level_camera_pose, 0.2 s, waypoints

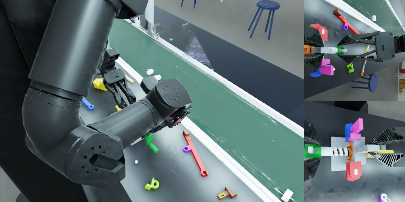R -15 639 543, -33 90 30, 79 9 60, 28. L -81 595 631, 51 50 -70, -81 0 -59, 12. Camera 717, 0 66 75, 100 0 0
R496660386467590530579509560028 L480649408551550430419500441012

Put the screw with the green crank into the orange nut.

R495660387467590530579509560000 L480649408551550430419500441000
